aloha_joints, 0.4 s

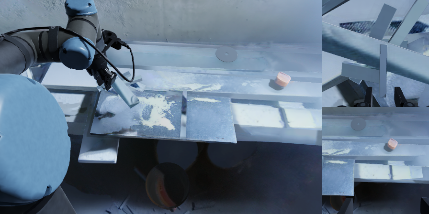R joints -73 -55 -111 -78 82 16, 379 -360 421, 47 -1 -88, -1 -100 1, 88. L joints -83 -108 -102 -62 92 38, 575 244 109, -3 1 -100, -51 -86 1, 33. Camera 73 -2 762, 53 4 -85, 5 -100 -2
[-1.455, -1.891, -1.772, -1.089, 1.611, 0.658, 0.38, -1.271, -0.964, -1.935, -1.367, 1.436, 0.274, 1.00]

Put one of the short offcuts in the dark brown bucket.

[-1.456, -1.902, -1.783, -1.068, 1.618, 0.656, 0.00, -1.271, -0.964, -1.935, -1.367, 1.436, 0.274, 1.00]
